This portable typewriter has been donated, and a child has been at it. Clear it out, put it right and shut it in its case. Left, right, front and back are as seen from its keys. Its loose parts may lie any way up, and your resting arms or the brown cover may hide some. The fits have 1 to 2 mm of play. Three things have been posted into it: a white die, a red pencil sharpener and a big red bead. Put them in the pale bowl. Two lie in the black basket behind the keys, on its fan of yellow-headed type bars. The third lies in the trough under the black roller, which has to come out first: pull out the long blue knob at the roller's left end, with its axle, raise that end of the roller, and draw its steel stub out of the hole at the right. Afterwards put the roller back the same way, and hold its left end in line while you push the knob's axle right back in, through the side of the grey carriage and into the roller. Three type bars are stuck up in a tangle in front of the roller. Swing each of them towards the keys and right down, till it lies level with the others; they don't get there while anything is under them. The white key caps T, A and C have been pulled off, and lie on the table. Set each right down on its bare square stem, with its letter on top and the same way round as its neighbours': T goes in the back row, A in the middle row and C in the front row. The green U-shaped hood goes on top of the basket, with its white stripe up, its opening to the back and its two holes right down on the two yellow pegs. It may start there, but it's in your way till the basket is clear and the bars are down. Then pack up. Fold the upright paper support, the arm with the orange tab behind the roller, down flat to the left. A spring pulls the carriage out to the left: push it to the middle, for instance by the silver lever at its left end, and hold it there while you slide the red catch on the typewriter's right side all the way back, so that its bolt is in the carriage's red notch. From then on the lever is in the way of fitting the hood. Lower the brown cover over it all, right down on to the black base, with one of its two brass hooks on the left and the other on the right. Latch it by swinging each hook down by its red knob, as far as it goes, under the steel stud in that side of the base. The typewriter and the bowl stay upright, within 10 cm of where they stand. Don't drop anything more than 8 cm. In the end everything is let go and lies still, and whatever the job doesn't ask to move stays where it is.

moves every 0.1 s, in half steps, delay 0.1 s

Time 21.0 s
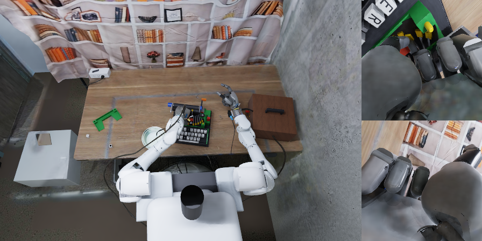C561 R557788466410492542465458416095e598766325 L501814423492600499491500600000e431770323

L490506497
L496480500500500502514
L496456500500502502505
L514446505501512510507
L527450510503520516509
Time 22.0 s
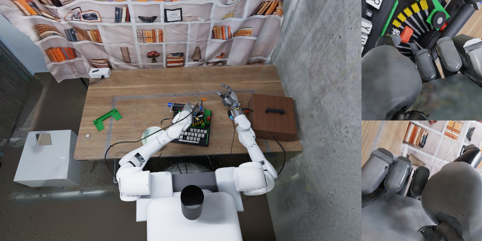C561 R557788466410492542465458416095e598766325 L511803422471595505519500598024e433764337

L520484505503514512500
L516486505503512510500
L514490505503510508500
L514490505504508506500
L514490503504508506500e500482522
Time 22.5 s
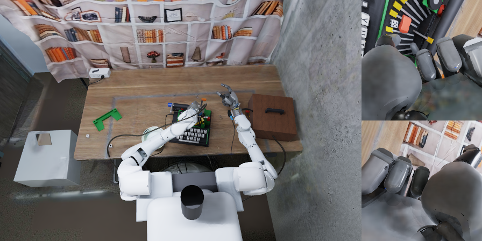C561 R557788466410492542465458416095e598766325 L515801423464593510529501596024e435761342

L512490503503510508500e498480524
L508490505503508508500
L502494504
L502496504
L498498504
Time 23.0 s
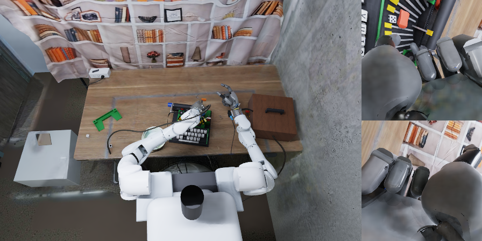C561 R557788466410492542465458416095e598766325 L517800423460591513533501594024e435759345

L500496502
L500496502
L500496502
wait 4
L477518510498498494500
L455536519497498490500
L436548524497494490500
L451552519497494492500
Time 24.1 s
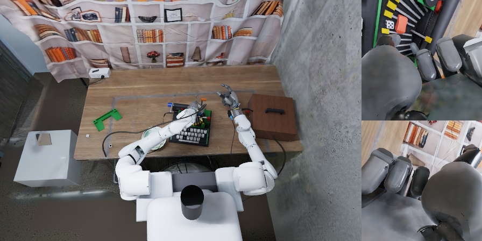C561 R557788466410492542465458416095e598766325 L511804426466593513533499594024e431759343

L465560510496496494500
L482552503
L488542499
L490528501
L490520499
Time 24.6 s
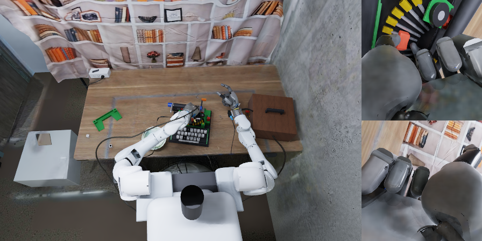C561 R557788466410492542465458416095e598766325 L508813427469594512532499595024e427761339

L490512501498498502483
L490510501500498502483
L490508501500498502495
L490508501500498502495
L490508501498498502495
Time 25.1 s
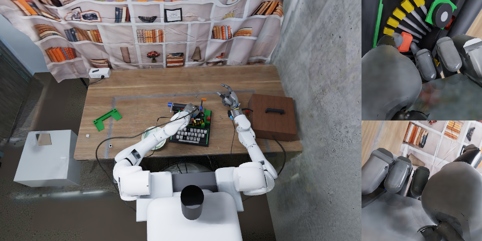C561 R557788466410492542465458416095e598766325 L508814427469594512532499595017e427761339

L490492501498498502504
L490478501
L492452503
L498430504
L500420506
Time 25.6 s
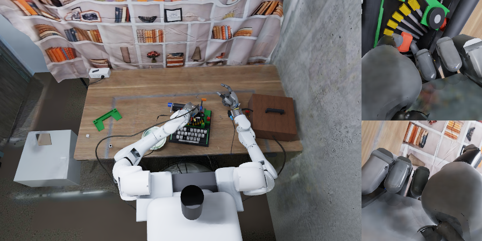C561 R557788466410492542465458416095e598766325 L507807427467594510532501595017e427759341

L500420506
L500450506
L500480506
hold
hold
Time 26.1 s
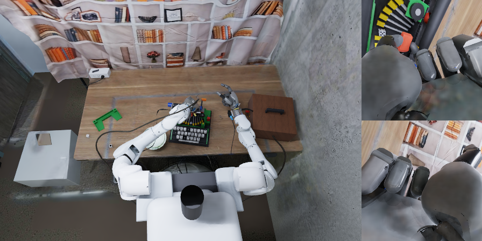C561 R557788466410492542465458416095e598766325 L507796427468594511532500595017e425757342

hold
L473496484498498498500
L448492468494496496500
L434490463492494493500
L459492479496496496500
L457492479498496496500
L448492466494496496500
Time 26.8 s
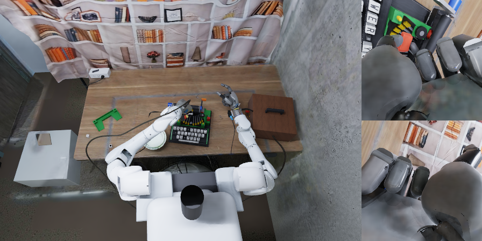C561 R557788466410492542465458416095e598766325 L496795420471596506529503596017e415756336

L434492463494494496500e434476461
L459494479496496496500e455478479
L457496479496496496500
L448498468494496494500
L432498465494494496500
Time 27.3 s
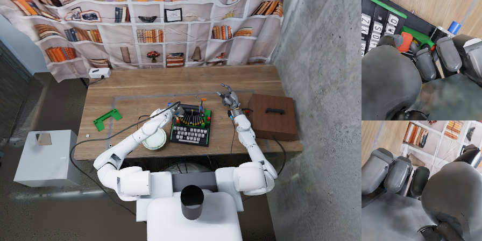C561 R557788466410492542465458416095e598766325 L483794412476597499526508596017e404751328

L457498479
L457500479498496496500
L448504466494494494500
L430506463494492496500
L436516466494494496500e452448443
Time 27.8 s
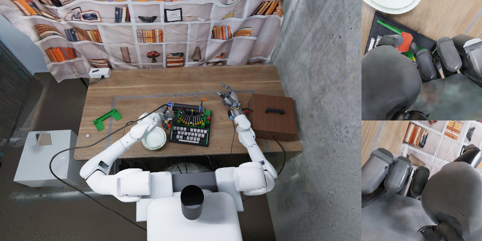C561 R557788466410492542465458416095e598766325 L471794404480598494523511597017e393744317

L438530466494494496500e458448445
L440536466494494496500
L442540466492494495500
L442546468492494495500
L442550468494494496500e487476451
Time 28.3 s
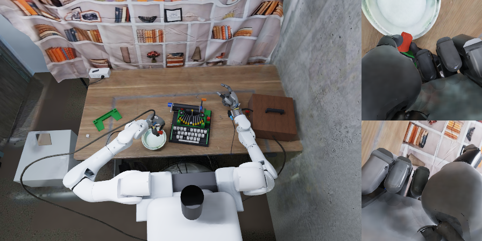C561 R557788466410492542465458416095e598766325 L457803396487598488520515597017e385734305

L452560473494494498500e499504456
L463568477494494498500
L479548487
L490544493
L498548498e519546487
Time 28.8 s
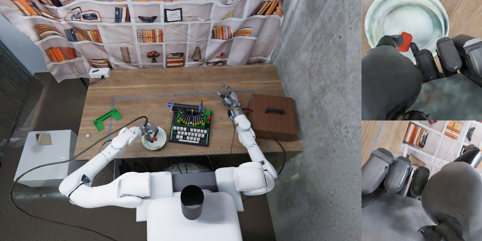C561 R557788466410492542465458416095e598766325 L450815392488598485517517597017e385734298

L500538496e519542487
L500520496
L496504502500500500514
L498502502500500500513
L498500502500500500507
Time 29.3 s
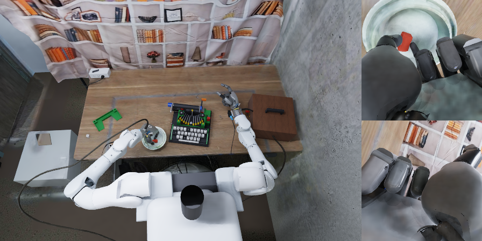C561 R557788466410492542465458416095e598766325 L450820391489598484517518597024e387739296

hold
hold
hold
L504470502
L508440505
L531424518504500506500
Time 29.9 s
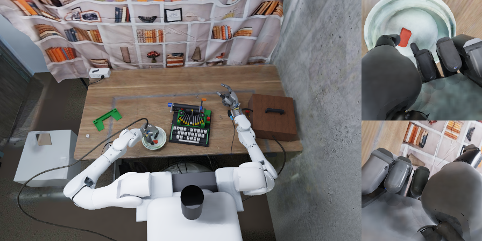C561 R557788466410492542465458416095e598766325 L451815392489598483517518597024e387740298

L554424530505500510500e521540538
L576440533506502504500e535558550
L578458531504502502500
L566472527504500504500
L570480527504502504500
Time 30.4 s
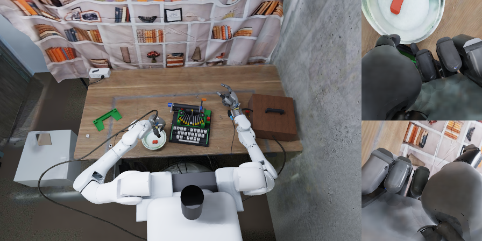C561 R557788466410492542465458416095e598766325 L464803399481597486514516598024e394748309

L574486527502502504500
L572490527500502504500
L570490527502502506496
L572492529502500506500
L572492525502500504500e547506569
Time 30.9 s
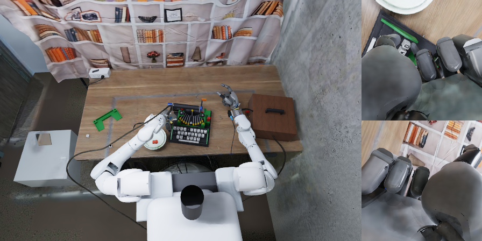C561 R557788466410492542465458416095e598766325 L480800407476596488513515598023e407756324

L570492527502502506500e545496571
L568492529501502508500
L570492527500502506500
L568494527500500506500
L566494529502500506500
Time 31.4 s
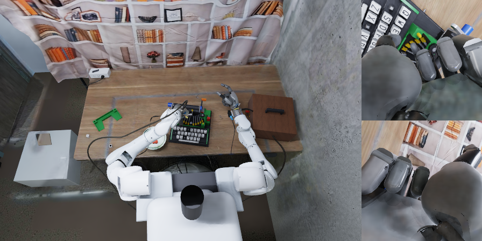C561 R557788466410492542465458416095e598766325 L497797414471595489512515598023e420757338

L562496524502500506500e548478557
L539498515e523474544
L529500514502502506500
L531502514
L531500512500500504500
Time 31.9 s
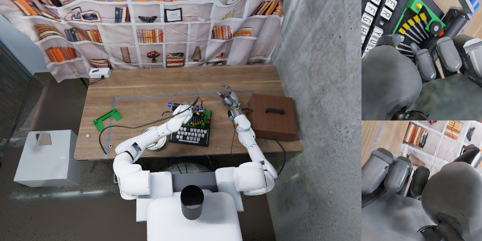C561 R557788466410492542465458416095e598766325 L508797419468594491512514598023e430754348

L523500512e518480527
L520500507e510476527
L513500509502500504500
L516500507
L516502505
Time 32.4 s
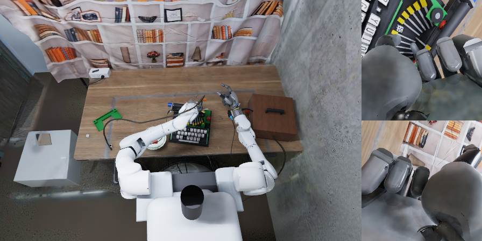C561 R557788466410492542465458416095e598766325 L513796421466594491511514598023e434750353

L514502505e507480519
L512500505502500502500e503476520
L504498504
hold
hold
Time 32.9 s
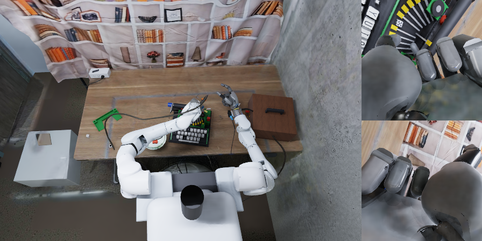C561 R557788466410492542465458416095e598766325 L515796422465593491511514598023e435748355

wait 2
L490528499
L478556498
L468574494496502502500
L476574492e481510485
L484570495e489508489
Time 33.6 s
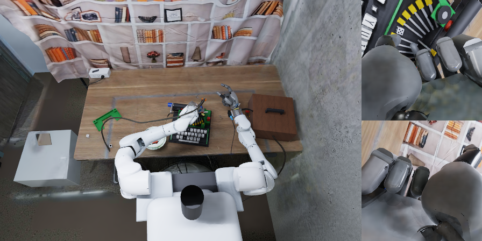C561 R557788466410492542465458416095e598766325 L511808422465593491513514598023e433750353

L488556495
L492542493
L498526496
L498514496
L498508496500500502485
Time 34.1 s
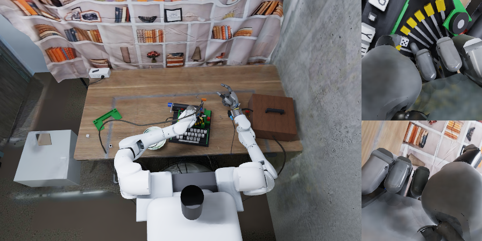C561 R557788466410492542465458416095e598766325 L510815422465593492513513598023e432752351

L498508494500500502485
L500506494
L500506496
L500506496
L500488496
L500470496
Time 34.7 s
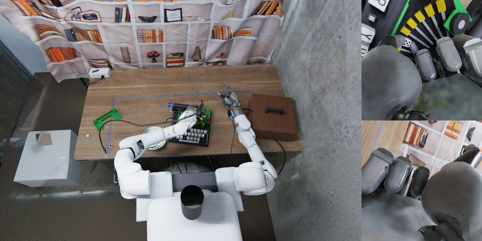C561 R557788466410492542465458416095e598766325 L510816421464593491512514598011e432751352

L502442498e488470523
L500422504e484458531
L499414508
L502414506
L502444506
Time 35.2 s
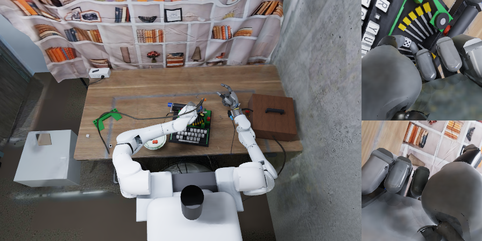C561 R557788466410492542465458416095e598766325 L510800420464593490512515598011e430745356

L501476508
hold
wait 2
L471500490500492496500
L443500478503486492500
L430502471505482490500
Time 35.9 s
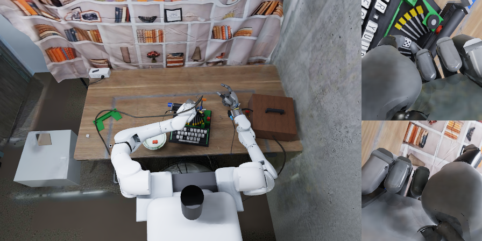C561 R557788466410492542465458416095e598766325 L504797420467594491508512599011e425743355

L456502475503490492500e451492479
L458504475501490492500e451486481
L444500476504488494500
L432504471505486492500
L458506475502490494500
